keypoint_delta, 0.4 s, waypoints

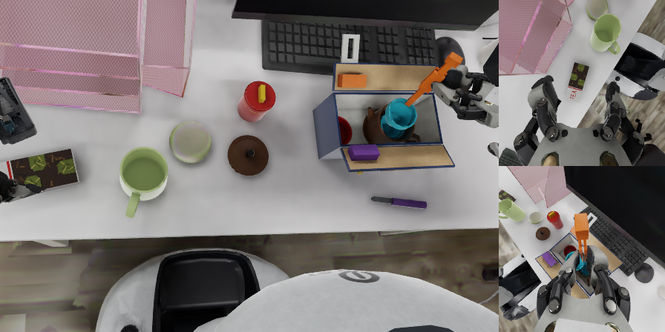R 470 602 295, -64 57 52, 63 0 78, 12. L -169 659 141, 49 82 31, 54 0 -84, 88. Camera 851, 23 95 22, 97 -24 0

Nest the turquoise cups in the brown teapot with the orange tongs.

R525500503511498517497498497 L500500500503500496498500504
